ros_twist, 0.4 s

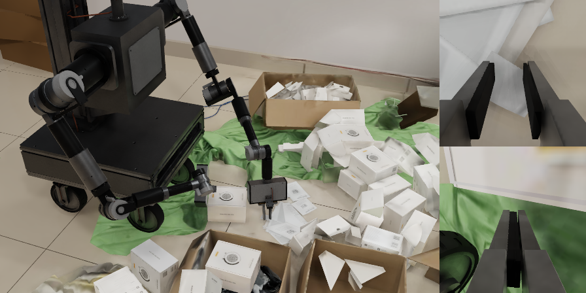R 276 53 70, -16 57 -81, 23 -77 -59, 0. L 547 61 19, 10 -16 -98, -87 -49 -1, 18. Camera 874 -1413 1387, -28 78 -56, 94 34 0

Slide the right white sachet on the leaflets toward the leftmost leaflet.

right_twist: {linear: {x: 0.000, y: 0.000, z: 0.000}, angular: {x: 0.00, y: 0.00, z: 0.00}}
right_gripper: {position: 0.000}
left_twist: {linear: {x: -0.024, y: 0.017, z: -0.004}, angular: {x: 0.11, y: 0.06, z: -0.05}}
left_gripper: {position: 0.018}
